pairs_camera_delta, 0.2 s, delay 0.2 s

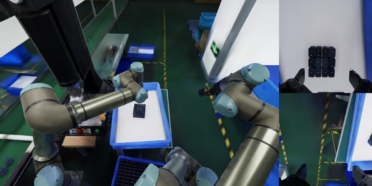R 382 12 733, -1 24 97, -100 -1 0, 88. L -13 56 991, 0 67 74, -100 -7 7, 87. Camera 997, -1 -67 -74

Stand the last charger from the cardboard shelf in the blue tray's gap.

done
